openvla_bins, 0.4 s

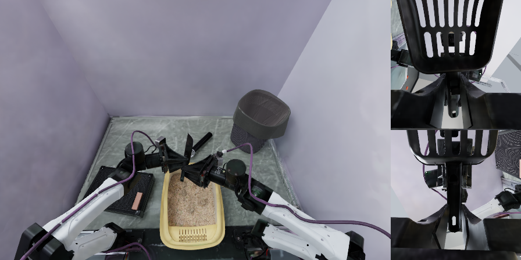R -35 145 562, -87 -27 42, 0 84 54, 22. L -42 120 601, 95 -14 27, 2 -85 -53, 22. Camera 858, 3 -63 -78

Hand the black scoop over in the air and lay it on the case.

128 129 129 127 129 127 177 128 128 128 128 128 127 0
